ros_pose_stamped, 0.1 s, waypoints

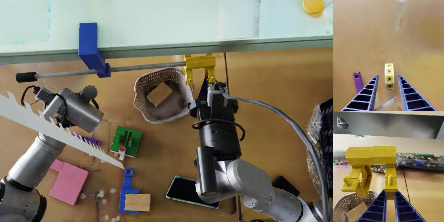R 500 -115 286, 96 5 -27, 6 -100 4, 16. L 467 345 66, 24 44 -87, 88 -48 0, 41. Camera 253 2 924, 24 0 -97, 0 -100 0
right_pose: {position: {x: 0.5001, y: -0.1148, z: 0.2860}, orientation: {x: -0.795, y: -0.038, z: -0.606, w: 0.001}}
right_gripper: {position: 0.0157}
left_pose: {position: {x: 0.4669, y: 0.3449, z: 0.0659}, orientation: {x: -0.829, y: -0.495, z: -0.223, w: 0.133}}
left_gripper: {position: 0.0409}

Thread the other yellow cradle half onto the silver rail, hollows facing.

right_pose: {position: {x: 0.4992, y: -0.1064, z: 0.2850}, orientation: {x: -0.794, y: -0.045, z: -0.607, w: 0.000}}
right_gripper: {position: 0.0000}
left_pose: {position: {x: 0.4667, y: 0.3447, z: 0.0657}, orientation: {x: -0.831, y: -0.493, z: -0.224, w: 0.129}}
left_gripper: {position: 0.0401}
